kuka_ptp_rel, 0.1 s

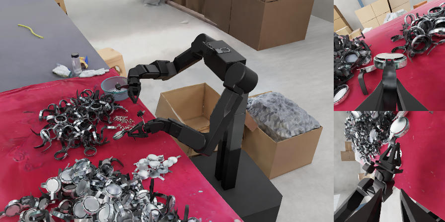R joints -33 38 27 -101 -108 -31 64, 450 -135 213, 18 86 -48, 7 -49 -87, 26. L joints 38 -14 -78 86 14 57 -32, 527 21 111, 97 -9 -22, -16 -93 -34, 16. Camera 815 1428 1233, -27 -78 -56, -94 33 0

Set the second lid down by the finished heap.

R: GRIP(28.2)
L: PTP_REL {A1 -0.55, A2 0.13, A3 3.57, A4 -0.59, A5 4.98, A6 -2.64, A7 2.12}
L: GRIP(0.0)
